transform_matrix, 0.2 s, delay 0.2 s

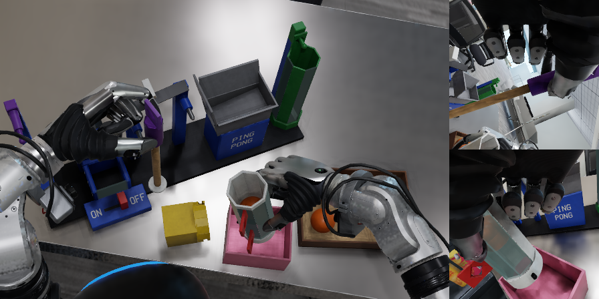R 227 -194 140, -25 73 -63, -97 -22 13, 46, tips 8 -74 140, 8 -138 138, 15 -88 86, 26 -93 78, 38 -100 70. L 275 -63 352, -53 -84 -1, 84 -53 9, 17, tips 7 88 129, 7 121 128, 11 95 81, 26 99 78, 41 103 69. Camera 2 12 865, 40 -24 -89, -34 -94 9
right matrix: 0.043 -0.968 -0.248 0.227 -0.646 -0.217 0.732 -0.194 -0.762 0.128 -0.634 0.140; gripper: 0.046; thumb: 0.008 -0.074 0.140; index: 0.008 -0.138 0.138; middle: 0.015 -0.088 0.086; ring: 0.026 -0.093 0.078; little: 0.038 -0.100 0.070
left matrix: 0.087 0.841 -0.535 0.275 -0.038 -0.533 -0.845 -0.063 -0.995 0.094 -0.014 0.352; gripper: 0.017; thumb: 0.007 0.088 0.129; index: 0.007 0.121 0.128; middle: 0.011 0.095 0.081; ring: 0.026 0.099 0.078; little: 0.041 0.103 0.069

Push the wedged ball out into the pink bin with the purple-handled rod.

right matrix: 0.043 -0.968 -0.246 0.227 -0.645 -0.215 0.733 -0.194 -0.763 0.127 -0.634 0.140; gripper: 0.000; thumb: 0.008 -0.073 0.140
left matrix: -0.030 0.674 -0.738 0.252 -0.192 -0.729 -0.657 -0.111 -0.981 0.122 0.151 0.410; gripper: 0.000
